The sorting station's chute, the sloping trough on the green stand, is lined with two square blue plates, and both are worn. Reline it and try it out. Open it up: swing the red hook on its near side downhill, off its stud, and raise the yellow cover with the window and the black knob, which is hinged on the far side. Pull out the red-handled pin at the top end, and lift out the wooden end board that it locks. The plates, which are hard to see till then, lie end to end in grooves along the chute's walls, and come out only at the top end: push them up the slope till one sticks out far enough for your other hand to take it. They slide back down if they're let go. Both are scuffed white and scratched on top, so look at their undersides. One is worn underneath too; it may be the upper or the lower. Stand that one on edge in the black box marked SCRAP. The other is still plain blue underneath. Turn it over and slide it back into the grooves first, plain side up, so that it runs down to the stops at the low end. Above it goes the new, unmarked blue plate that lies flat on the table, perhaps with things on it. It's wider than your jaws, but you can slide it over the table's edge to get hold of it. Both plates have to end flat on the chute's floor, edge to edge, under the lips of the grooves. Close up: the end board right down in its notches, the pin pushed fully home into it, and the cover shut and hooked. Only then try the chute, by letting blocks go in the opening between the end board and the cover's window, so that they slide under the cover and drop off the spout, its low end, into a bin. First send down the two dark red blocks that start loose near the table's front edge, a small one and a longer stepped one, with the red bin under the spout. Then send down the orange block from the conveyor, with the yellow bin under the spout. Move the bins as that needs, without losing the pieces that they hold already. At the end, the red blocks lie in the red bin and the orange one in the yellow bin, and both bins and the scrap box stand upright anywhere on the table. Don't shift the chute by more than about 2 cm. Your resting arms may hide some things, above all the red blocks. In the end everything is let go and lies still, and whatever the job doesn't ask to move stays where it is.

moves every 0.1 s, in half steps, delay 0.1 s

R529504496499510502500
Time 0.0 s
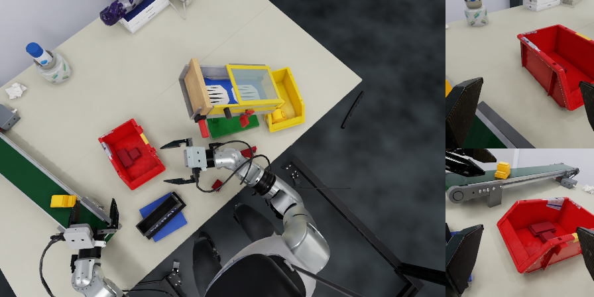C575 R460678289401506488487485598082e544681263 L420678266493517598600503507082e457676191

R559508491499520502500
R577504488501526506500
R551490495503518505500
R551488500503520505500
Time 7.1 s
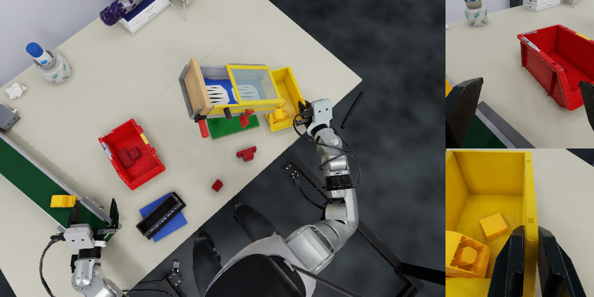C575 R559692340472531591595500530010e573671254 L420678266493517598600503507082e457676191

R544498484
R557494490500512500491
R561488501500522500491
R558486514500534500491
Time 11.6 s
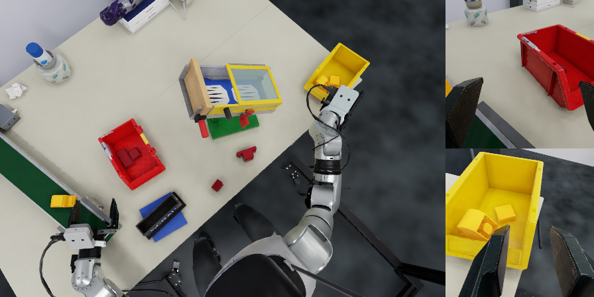C575 R585683340547534582588492453035e565672264 L420678266493517598600503507082e457676191

R446490461490456497500
R448490460490458500500
R446488459490458500500
R447488457490458500500
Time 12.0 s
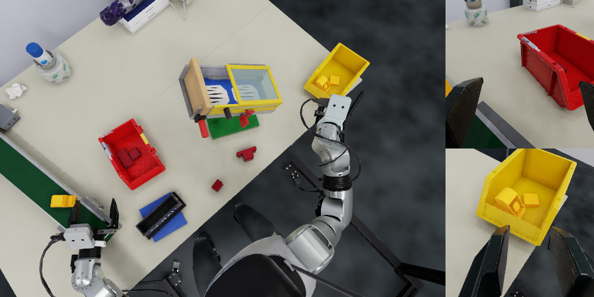C575 R575681334524538589597488480035e571671256 L420678266493517598600503507082e457676191

R446488456491458498500
R444482457493458499500
R443482456494458501500
R441484455494458501500
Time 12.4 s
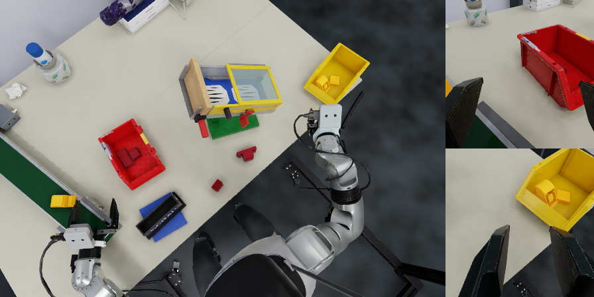C575 R564679327499543590599486508035e575669251 L420678266493517598600503507082e457676191

R437484454493458502500
R436482455495460503500
R434484457496462505500
R457490467497476503500
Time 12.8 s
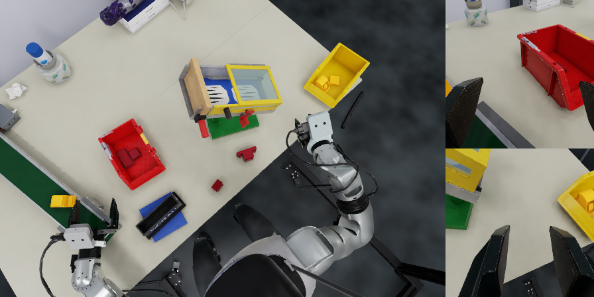C575 R551676319474545585593488535035e578666249 L420678266493517598600503507082e457676191

R457490470497478503505
R450490467496476505505
R451492468496476505500
R447492470498478506500
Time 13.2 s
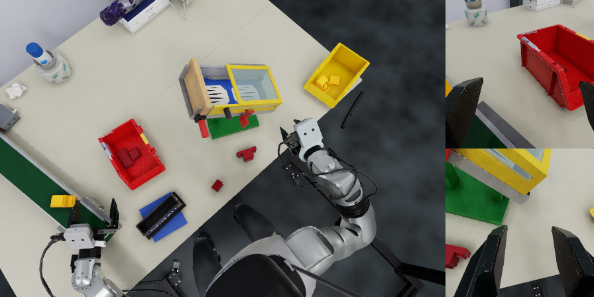C575 R541674313459545579586490550039e578666249 L420678266493517598600503507082e457676191

R442492470496478507500
R434494467496476507500
R459500477496486505500
R460502480498488506500
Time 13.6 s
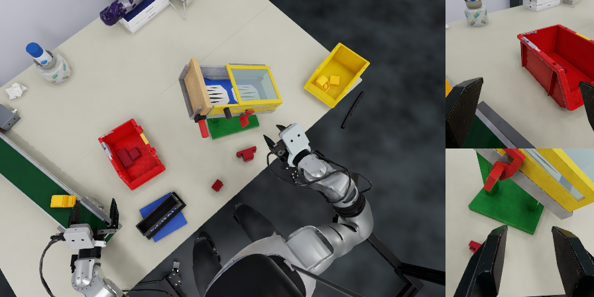C575 R529672308445543572577493563039e577666252 L420678266493517598600503507082e457676191

R448500478496488507500
R433498474497484510500
R454502481496490507500
R453504485496492507500
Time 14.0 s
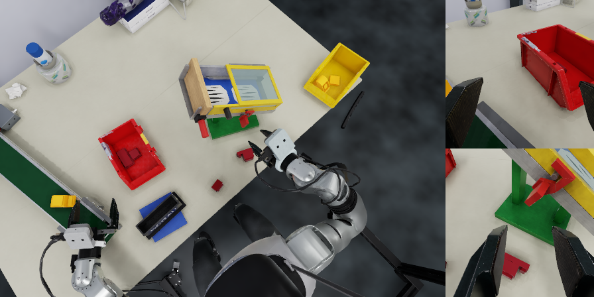C575 R519671304437540566571496570039e574667256 L420678266493517598600503507082e457676191

R443502484495492509500
R427502482496490512500
R452508486494494508500
R450510488495498506500
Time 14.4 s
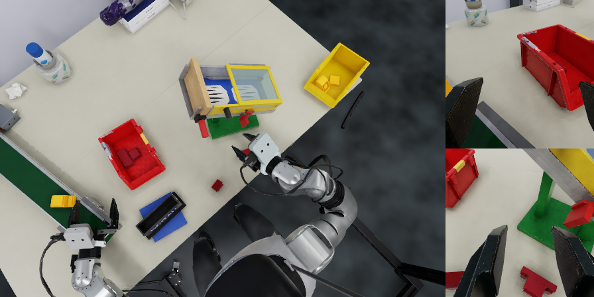C575 R507670301430536562566499575039e569669262 L420678266493517598600504507082e457676191

R442510489496500507500
R423508486497498510500
R449512492495500506500
R452516499495504503500
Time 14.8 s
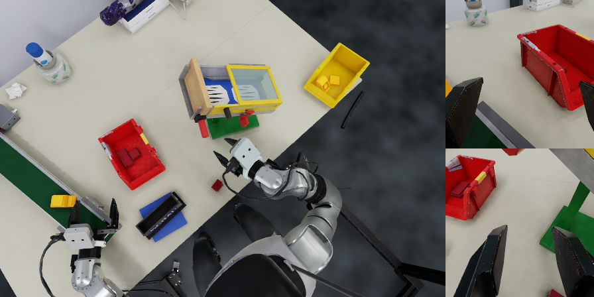C575 R495670298426533559563502578039e561672267 L420678266493517598600504507082e457676191

R443516500495508503500
R426514499495508506500
R450518501496506502500
R449522505497510500500
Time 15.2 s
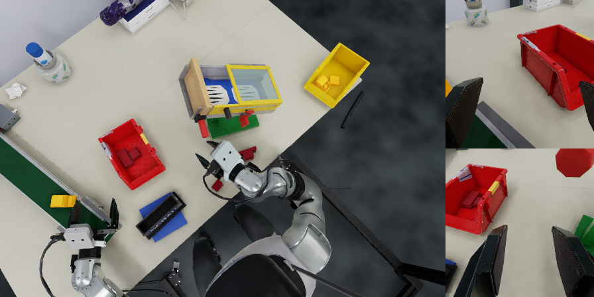C575 R484672297426531560564505577039e550675269 L420678266493517598600504507082e457676191

R440520508497512500500
R422518506496514502500
R451518509496512499500
R451522509495514496500
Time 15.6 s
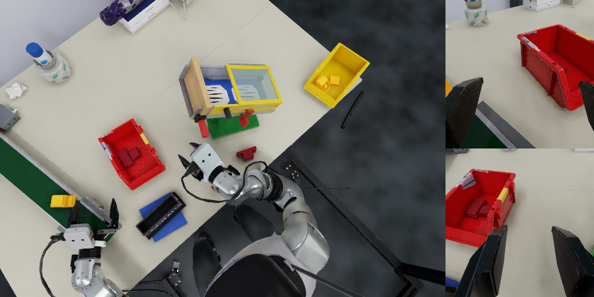C575 R473674297429531563568506573039e538677269 L420678266493517598600504507082e457676191

R441524512497518495500
R423526509495520493500
R433532515495522491500
R443530516494520488500
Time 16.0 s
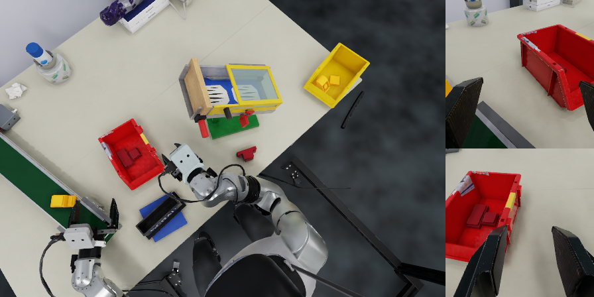C575 R461678298436535569574506567039e527676268 L420678266493517598600504507082e457676191

R456526513496518489500
R464520509496514492500
R471518507495512493500
R475512505495510493500
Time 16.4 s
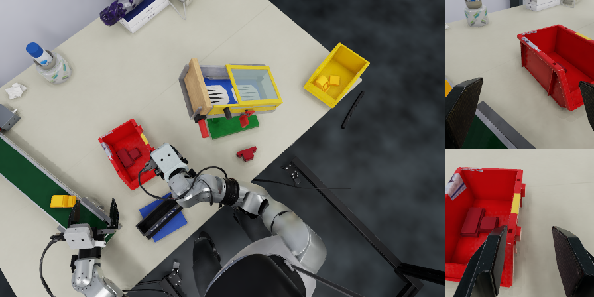C575 R455682301445540573580502559039e518674266 L420678266493517598600504507082e457676191

R477510502497508495500
R480508502497506495500
R482506503498506496500
R480504499497506497500
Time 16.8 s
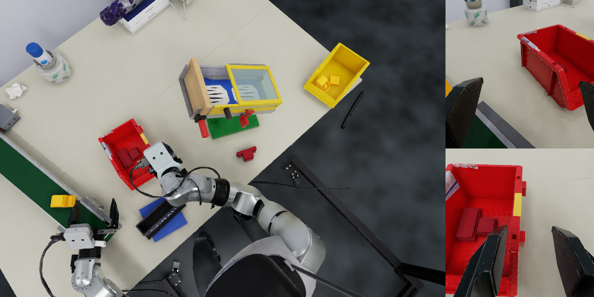C575 R452684302450543575583500556039e514672265 L420678266493517598600504507082e457676191

R480504499497506497500
R483502499
R488500498
R491496495
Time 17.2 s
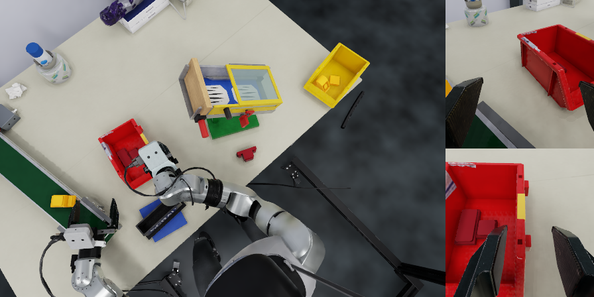C575 R451685303453545576585499553039e512670265 L420678266493517598600504507082e457676191

R491494492
R491494492
R491494492
R492494494
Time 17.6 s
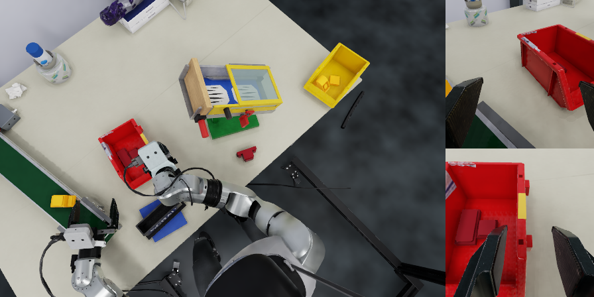C575 R450685302452545576584499554039e511670265 L420678266493517598600504507082e457676191

R497496497
hold
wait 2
R492514506511498506493
R484528513523494513493
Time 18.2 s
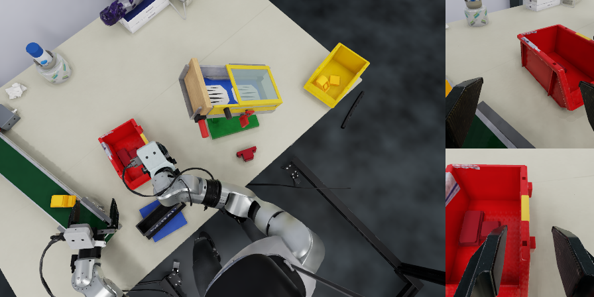C575 R449685302452543576585500553037e511670264 L420678266493517598600504507082e457676191

R479542519521496512495
R480544525512498507500
R489530520
R494514508
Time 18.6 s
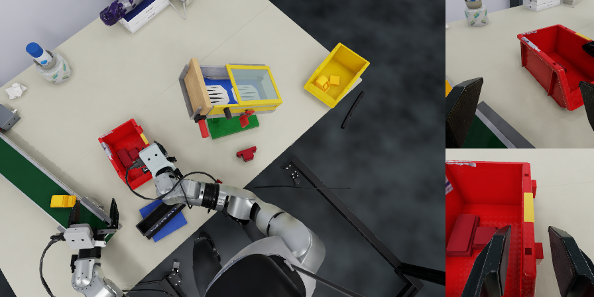C575 R447692306449535578584499555033e512672263 L420678266493517598600504507082e457676191

R497502500502498501467
R498500499502498501467
R497498497502498501482
R498500499502500501485
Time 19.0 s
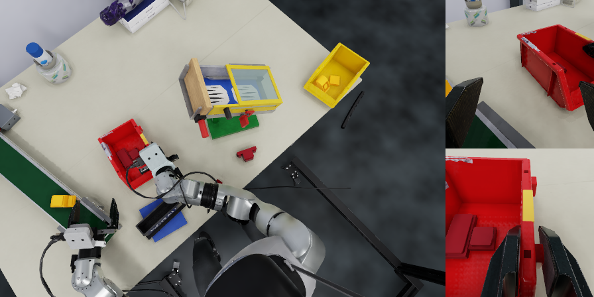C575 R446693306449534578583499555016e512672263 L420678266493517598600504507082e457676191

R498500499500500500485
R500500500500500500485
hold
hold
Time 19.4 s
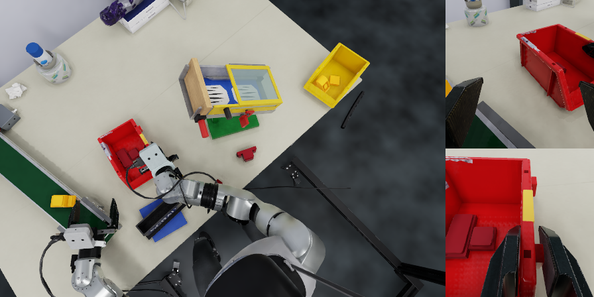C575 R446692306449534579584499555016e512672263 L420678266493517598600504507082e457676191

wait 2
R503480500
R504460498
R516438490499506502490
R530426486500512503490
R526444487500510503490
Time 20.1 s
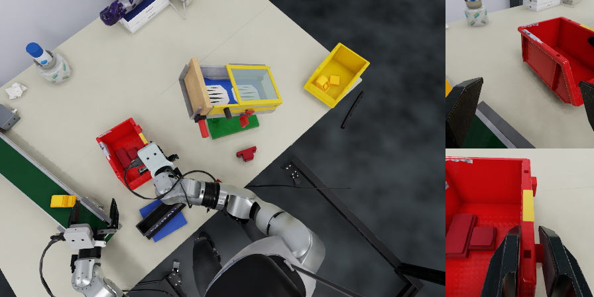C575 R448684304450534580585499553016e512672264 L420678266493517598600504507082e457676191

R536452488499506502490
R550454486
R547456487
R551460488500492500490
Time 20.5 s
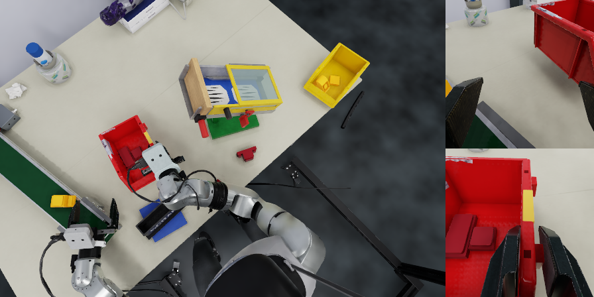C575 R455676302452534581586499551016e515673265 L420678266493517598600504507082e457676191

R563466489500484500490
R552474490499486502490
R552480490499476502490 L505498497490508502500
R562488494499470502490 L513498493479514506500
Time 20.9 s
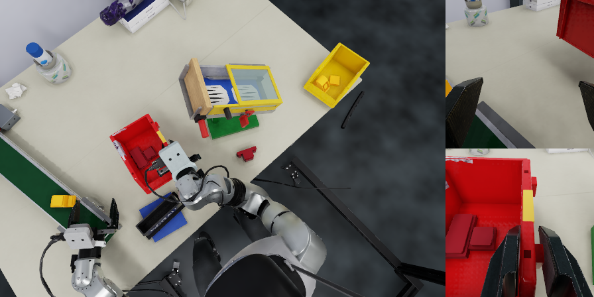C575 R465671301446534577581499558016e522675267 L420678266493518598600504507082e457675191

R563490495500472500490 L515498494478516508500
R559492488497466503490 L522498495478518508500
R564498491497462503490 L522496492475520508500
R558502496499470502490 L518496491479516506500
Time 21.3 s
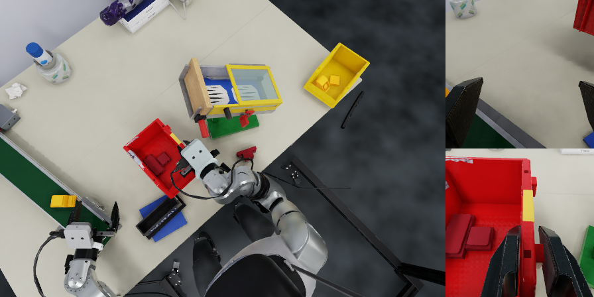C575 R478671301433534566570498572016e535676269 L423677264502532595599510495082e453671189

R554500490497468503490 L520498491478518505500
R560502492496466505490 L524498489472520506500
R554502500499476502490 L518494491479514506500
R551494498501478506490e590478478 L523498491478516505482
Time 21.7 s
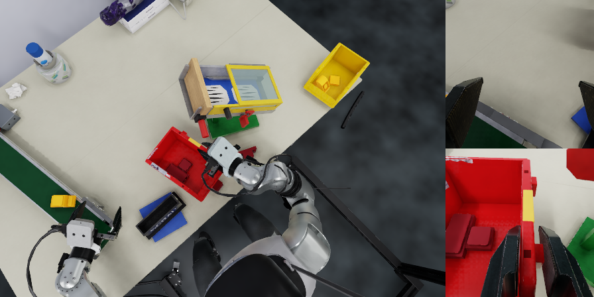C575 R488673299422537550554499584016e553675268 L426676262511545589598512482082e449666188

R562494499501478506490e600470463 L526498487475518505482
R557496506502486504490 L520498488478514505490
R554484503504486508490 L522500489481512505500
R566484502505488507490 L523500491481512505500
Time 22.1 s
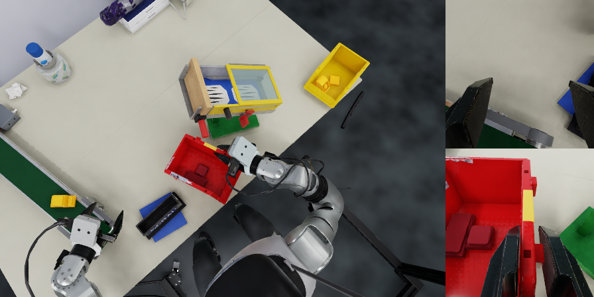C575 R497674297415535539542503591016e567671261 L431676261518556581595512471065e447661188

R583494503504490501490 L524496489478514508500
R581484502506494505490 L526498487477514507500
R583484503507498504490 L524502486477514507500
R587486504506502502490 L524504486477512507500
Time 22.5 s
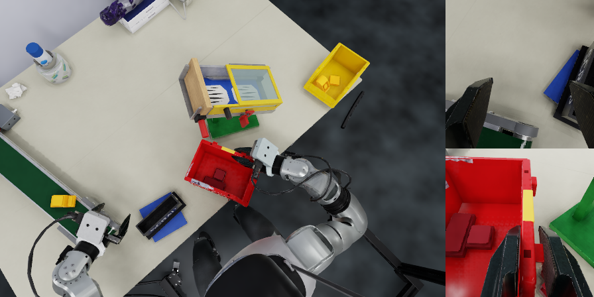C575 R511675295413535533537503593016e577667251 L436675259523567571591512459065e445657189

R566488507506502502490 L516504490483508505500
R569488507504508501490 L516504490483508505500
R579492505504512501490e520476441 L518506491482508506500
R593496503503514500490 L520506491480510509500
